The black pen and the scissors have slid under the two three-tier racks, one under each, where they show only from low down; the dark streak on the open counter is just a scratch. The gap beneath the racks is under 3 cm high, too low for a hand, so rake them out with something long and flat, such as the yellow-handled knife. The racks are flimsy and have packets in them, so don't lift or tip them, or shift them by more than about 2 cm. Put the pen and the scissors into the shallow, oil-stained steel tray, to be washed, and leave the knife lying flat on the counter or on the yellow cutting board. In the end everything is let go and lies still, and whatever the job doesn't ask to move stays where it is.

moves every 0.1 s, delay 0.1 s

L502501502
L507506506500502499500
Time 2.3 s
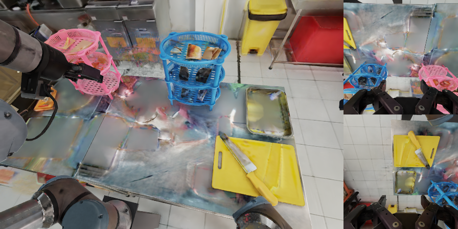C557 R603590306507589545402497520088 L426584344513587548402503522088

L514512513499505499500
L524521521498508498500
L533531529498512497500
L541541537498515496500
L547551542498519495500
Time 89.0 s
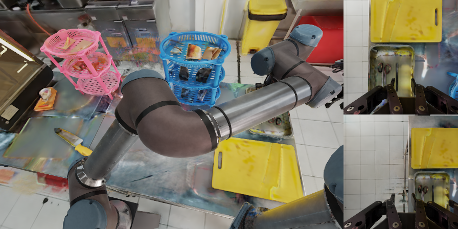C557 R639639339500600500403500523044 L590655362500600500403500523044

hold
hold
hold
hold
hold
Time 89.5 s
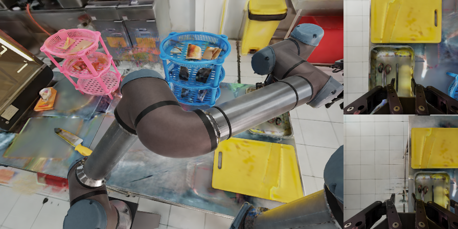C557 R639639339500600500403500523044 L590655362500600500403500523044

hold
hold
hold
hold
hold
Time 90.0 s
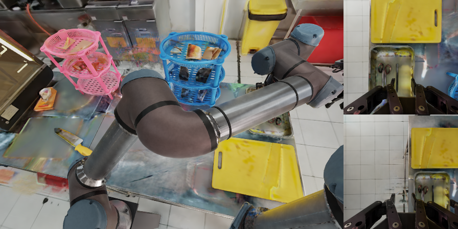C557 R639639339500600500403500523044 L590655362500600500403500523044

hold
hold
hold
hold
hold
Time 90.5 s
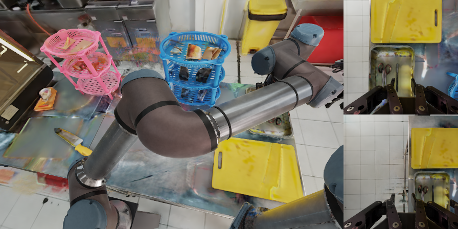C557 R639639339500600500403500523044 L590655362500600500403500523044

done
